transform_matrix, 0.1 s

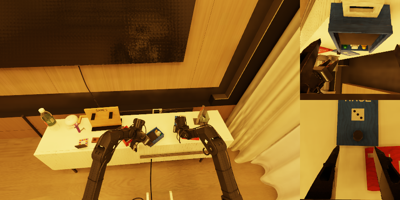R 549 -211 54, 70 -15 -70, -21 -98 -1, 43. L 464 37 70, 33 -46 -83, 80 60 -1, 100. Camera -51 62 965, 70 -5 -71, -6 -100 1
right matrix: 0.685 -0.212 0.697 0.549 -0.154 -0.977 -0.146 -0.211 0.713 -0.007 -0.702 0.054; gripper: 0.043
left matrix: -0.501 0.800 0.332 0.464 0.656 0.600 -0.457 0.037 -0.565 -0.011 -0.825 0.070; gripper: 0.100

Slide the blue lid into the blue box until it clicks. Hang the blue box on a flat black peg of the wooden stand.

right matrix: 0.684 -0.212 0.698 0.549 -0.154 -0.977 -0.146 -0.211 0.713 -0.007 -0.701 0.054; gripper: 0.042
left matrix: -0.498 0.800 0.333 0.465 0.658 0.600 -0.456 0.038 -0.565 -0.008 -0.825 0.068; gripper: 0.101
